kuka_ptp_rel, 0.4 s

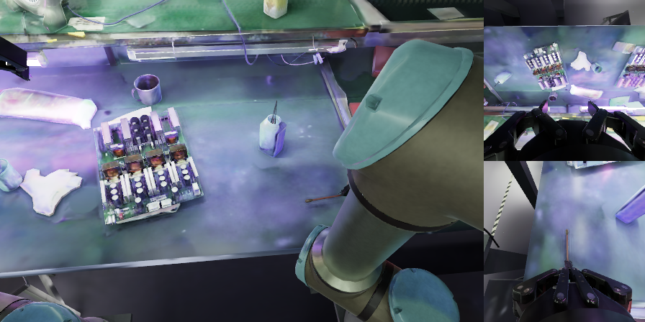R joints 50 -96 140 -119 -76 49, 325 -319 49, -5 35 -93, 100 0 -5, 1. L joints 72 -128 112 -104 -83 -14, 371 363 438, 50 -2 -87, 2 100 -1, 88. Camera -106 6 801, 59 -6 -80, -9 -100 1

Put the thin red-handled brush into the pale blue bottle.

R: PTP_REL {A1 20.42, A2 2.89, A3 -11.59, A4 -1.77, A5 -17.93, A6 7.32}
R: GRIP(0.1)
